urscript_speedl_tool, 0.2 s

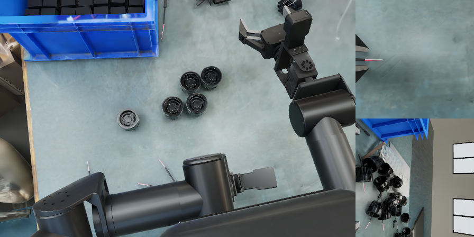R 203 748 458, -31 24 92, 95 0 32, 107. L 124 925 39, 21 98 4, 16 0 -99, 19. Camera 955, 0 97 24, 100 0 0

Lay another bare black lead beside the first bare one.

speedl(in_tool([0.000, 0.000, 0.000, 0.00, 0.00, 0.00]), a=5) # right
rq_move(0) # right
speedl(in_tool([-0.003, -0.001, 0.037, 0.00, 0.00, 0.00]), a=5) # left
rq_move(206) # left
